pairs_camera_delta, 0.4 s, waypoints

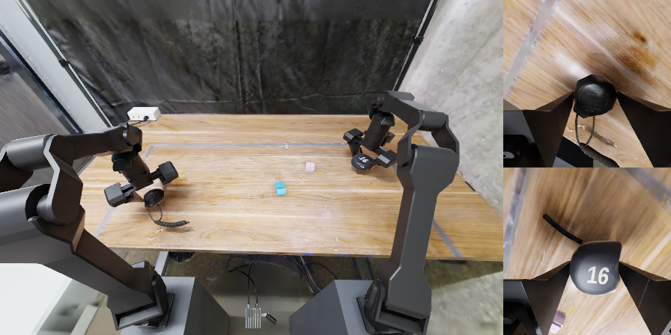R 419 -26 707, 9 67 74, 45 63 -63, 66. L -319 87 598, -8 60 80, 80 -44 41, 61. Camera 545, -1 -69 -72

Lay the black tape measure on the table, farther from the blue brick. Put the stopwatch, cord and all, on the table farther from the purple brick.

R: position x=+1 y=+3 z=+3 rotation rx=+0.3 ry=+0.3 rz=+0.0 grip=-11 | L: position x=+1 y=+4 z=+5 rotation rx=-0.1 ry=+0.1 rz=+0.0 grip=-10
